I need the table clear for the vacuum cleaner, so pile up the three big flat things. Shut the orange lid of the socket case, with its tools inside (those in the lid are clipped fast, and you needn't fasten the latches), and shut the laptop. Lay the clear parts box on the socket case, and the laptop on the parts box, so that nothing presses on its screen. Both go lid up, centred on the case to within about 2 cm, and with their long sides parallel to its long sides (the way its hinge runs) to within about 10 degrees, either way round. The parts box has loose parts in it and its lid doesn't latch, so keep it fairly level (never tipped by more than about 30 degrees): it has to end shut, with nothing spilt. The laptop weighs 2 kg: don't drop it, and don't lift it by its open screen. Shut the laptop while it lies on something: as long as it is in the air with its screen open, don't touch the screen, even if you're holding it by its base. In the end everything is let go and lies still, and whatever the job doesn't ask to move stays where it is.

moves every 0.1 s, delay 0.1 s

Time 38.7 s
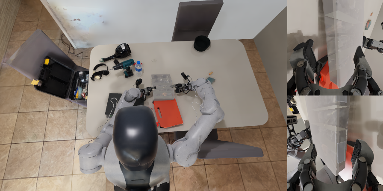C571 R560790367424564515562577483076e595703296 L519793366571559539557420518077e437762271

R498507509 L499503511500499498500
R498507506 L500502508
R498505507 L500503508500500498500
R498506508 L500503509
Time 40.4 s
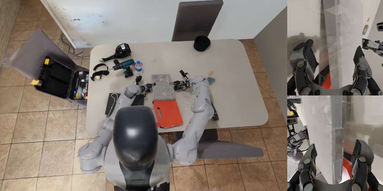C571 R559795375424563516561577484076e586716301 L519796374572556540553418518077e439757278

hold
R495504505498499503500 L502500503497499502500
R490508508495498506500 L504500506494498505500
R485513505497499504500 L511498505497499504500
R483514499 L515500502
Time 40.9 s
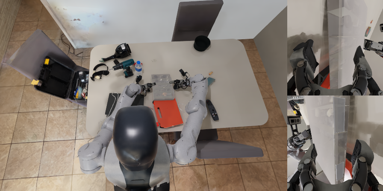C571 R557796377421560514558580482076e581725302 L520797376569561539556421524077e440755280

R484508498 L515503499
R486502499 L515501500
R489499499 L512498501
R494495498 L509497501e501494506
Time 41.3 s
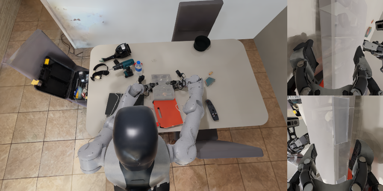C571 R551798376421560513557580482076e579725302 L525798375569561538557421524077e443753281

R498495501 L506495502501501500500e497496505
R497493501502499499500 L505491501503501500500
R497490501506500500500e514476498 L505486501507501499500
R497486501509500501500 L506485500509501499500
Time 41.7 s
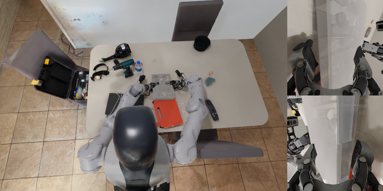C571 R551797377422561516559579485077e583719302 L526796376569560541557421521078e443753282

R497484499510499502500 L505484499511500499500
R497483499511499502500 L505482498512501499500
R498482498509500501500 L505480497511501499500e490507494
R498480497508499501500 L505479497510501500500
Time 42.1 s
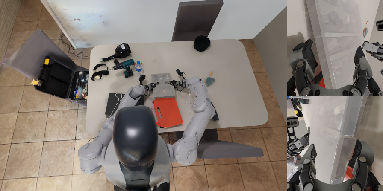C571 R550792377422558524558581496078e589709300 L526791376568554549557419510078e440756278

R497479498507499501500 L505479497508501500500
R497479499505500501500 L505479498506501499500
R497482499503499502500 L504481499503501499500
R497484500 L504482499
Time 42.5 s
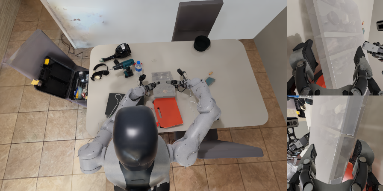C571 R551786377422555528558581502078e593702298 L526786375568551553558418504078e438758277

R497491500 L504487500
R497494500 L504490501
R497497499 L504493500
R497497500 L504494500
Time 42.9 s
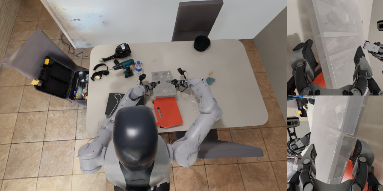C571 R551784377421555528558582502078e593701297 L526784375568551552558419504078e437758277

R497498500 L504494500
R497498500 L503494500
R497498500 L503495500
R497498499 L503496500
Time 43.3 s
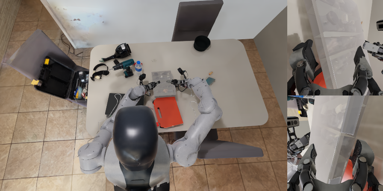C571 R551784377421555528558582502078e594701297 L527783375568551553558418504079e437758277

R496498499 L503497500
R496498499 L503497499
R497499499 L503498499
R497499499 L503498499
